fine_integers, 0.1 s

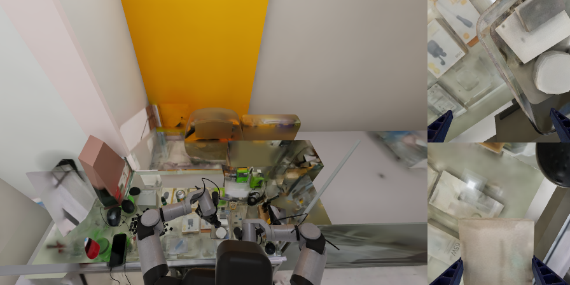R 295 -151 32, 14 -22 -97, -84 -55 1, 68. L 392 96 93, 6 -8 -99, -50 -87 4, 100. Camera -43 59 1227, 70 3 -71, 6 -100 2
29535,-15140,3217,26337,-14248,3398,6754,39175,9578,9251,29712,-7879,1257,10031

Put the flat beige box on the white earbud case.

29599,-15014,6369,25684,-15229,3307,4834,37657,11399,9185,29089,-9473,1448,10046
